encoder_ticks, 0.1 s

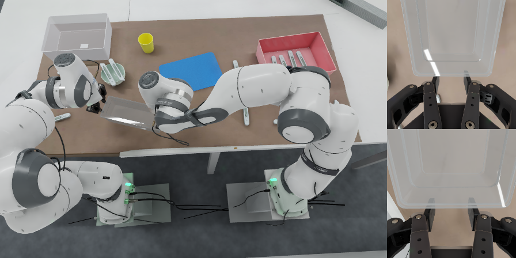R joints 37 20 28 -108 -13 124 -1, 265 144 59, 0 -3 -100, 96 -28 1, 46. L joints -9 -28 10 -160 7 133 105, 355 442 66, 1 2 -100, -96 27 0, 45. Camera -156 20 1026, 37 0 -93, -4 -100 -2
2467,2274,2370,814,1906,3457,2038,46,1948,1729,2165,230,2130,3560,3238,45

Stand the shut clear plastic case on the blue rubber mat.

2442,2248,2378,847,1930,3418,1967,45,1934,1686,2139,262,2106,3478,3189,45
